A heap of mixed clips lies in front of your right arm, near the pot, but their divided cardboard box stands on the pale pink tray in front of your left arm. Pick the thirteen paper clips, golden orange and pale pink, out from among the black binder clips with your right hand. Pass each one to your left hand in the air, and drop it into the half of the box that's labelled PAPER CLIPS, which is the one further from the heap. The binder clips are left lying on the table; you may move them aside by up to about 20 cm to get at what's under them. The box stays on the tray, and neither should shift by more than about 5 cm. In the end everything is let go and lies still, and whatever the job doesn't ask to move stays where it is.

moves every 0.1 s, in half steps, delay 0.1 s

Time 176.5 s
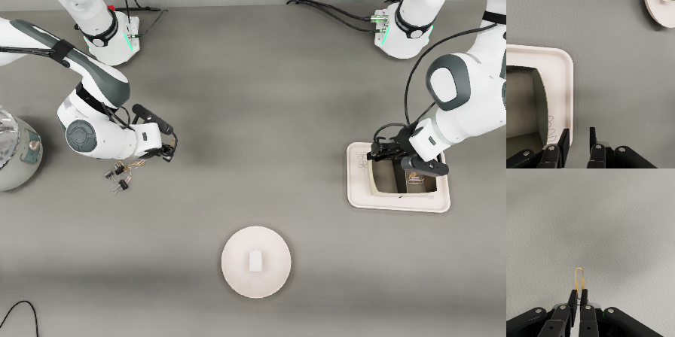C570 R427739352525592530579499439009e335616403 L572723336452588503412452502026e617592428

R589486479508538498492 L404490507497500524500
R593486481508538498492 L404492505499500524500
R589486481508536498492 L408494503499500522500
R591484481508538498492 L404494503499500522500
R593484481508538496492 L402494503497500522500
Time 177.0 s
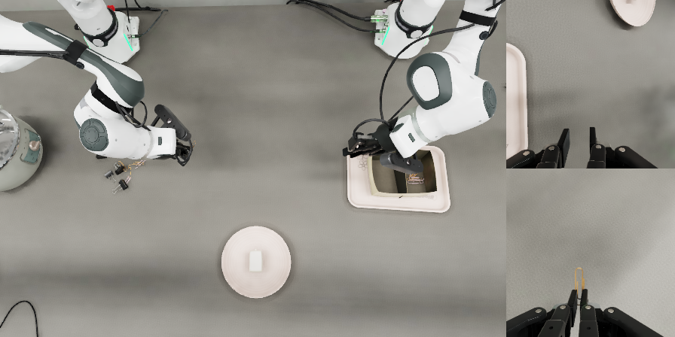C570 R441736350534590527565498424009e339618399 L557720338442581503419442502026e614592427

R589484481508536496492 L406494503497500522500
R591486483508536496492 L404494503497500522500
R595484481508538496492 L404494501497498524500
R591486483508538496492 L408494501497498522500
R595484483508538496492 L406496501497498522500
